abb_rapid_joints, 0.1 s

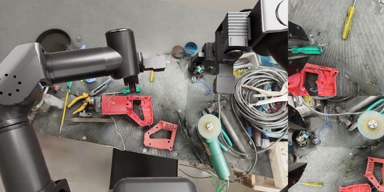R joints 65 -140 -71 -83 -11 -51 85, 454 -168 214, 0 0 -100, 0 100 0, 70. L joints 74 156 71 -97 75 73 -27, 416 91 52, -10 -2 -99, -97 -23 10, 31. Camera 215 24 866, 19 2 -98, 9 -100 0
T_ROB_R: MoveAbsJ [65.5,-140.1,-71.2,-82.7,-11.1,-50.6,84.9], vmax, fine, tool0;
T_ROB_R: g_MoveTo 69.9;
T_ROB_L: MoveAbsJ [74.5,156.2,71.3,-96.7,75.5,73.5,-26.9], vmax, fine, tool0;
T_ROB_L: g_MoveTo 30.8;

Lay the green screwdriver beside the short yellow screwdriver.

T_ROB_R: g_MoveTo 70.4;
T_ROB_L: MoveAbsJ [74.4,156.4,71.2,-96.6,75.4,73.4,-26.8], vmax, fine, tool0;
T_ROB_L: g_MoveTo 31.7;
